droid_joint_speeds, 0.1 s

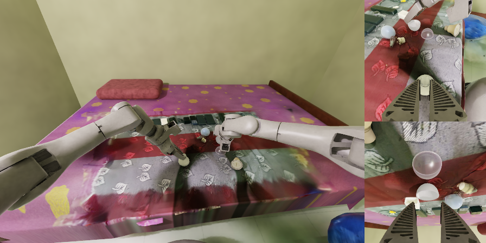R joints 17 -43 -88 -88 -71 10 56, 744 -210 65, 72 -13 -68, 18 98 0, 64. L joints 1 40 54 -96 -24 56 -45, 585 25 54, 22 -52 -82, -92 -39 0, 24. Base. Camera 44 24 615, 84 0 -54, 0 -100 0

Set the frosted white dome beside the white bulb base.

[0.00, 0.00, 0.00, 0.00, 0.00, 0.00, 0.00, 0.31, 0.00, 0.00, 0.00, 0.00, 0.00, 0.00, 0.00, 0.84, 0.000, 0.000, 0.00]
